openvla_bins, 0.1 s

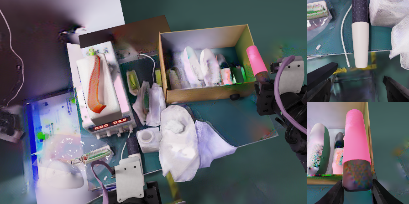R 287 -46 558, -6 -52 85, 99 -10 0, 30. L -44 209 513, -6 -5 100, 98 -20 5, 62. Camera 660, -3 -36 -93

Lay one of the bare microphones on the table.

128 128 128 128 128 128 0 128 128 128 128 128 128 178
